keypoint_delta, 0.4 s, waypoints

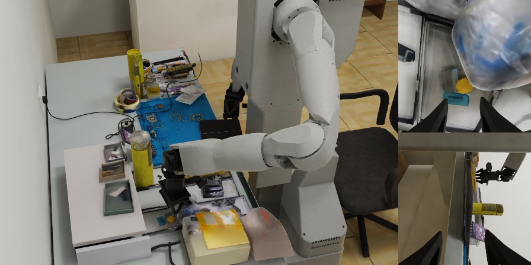R 126 1302 1797, -21 1 -98, 0 -100 -2, 45. L -85 1247 1212, -7 100 -2, 49 1 -87, 33. Camera 1299, 0 61 79, 100 0 0

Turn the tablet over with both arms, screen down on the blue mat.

R489497458500481500501512502 L546438501473508570470463588
